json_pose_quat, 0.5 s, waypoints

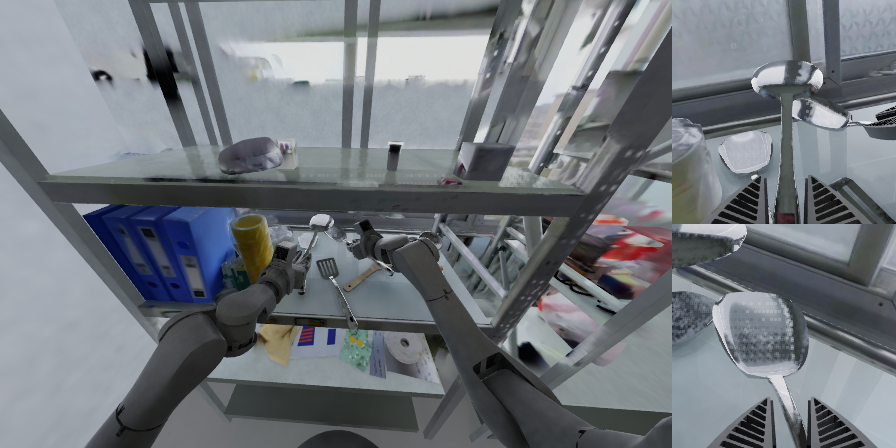R 708 -51 64, 81 29 -51, 43 -89 18, 24. L 560 124 121, 93 -19 -33, -24 -96 -13, 26. Base. Camera 52 22 541, 87 -1 -50, -1 -100 1
{"right": {"position": [0.708, -0.051, 0.064], "rotation": [0.032, -0.837, -0.236, -0.493], "gripper": 0.024}, "left": {"position": [0.560, 0.124, 0.121], "rotation": [0.017, 0.804, -0.137, 0.578], "gripper": 0.026}, "base": [0.000, 0.000, 0.000]}

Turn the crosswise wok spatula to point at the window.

{"right": {"position": [0.699, -0.063, 0.065], "rotation": [-0.037, -0.864, -0.081, -0.495], "gripper": 0.000}, "left": {"position": [0.559, 0.124, 0.121], "rotation": [0.017, 0.805, -0.137, 0.578], "gripper": 0.000}, "base": [0.000, 0.000, -0.001]}
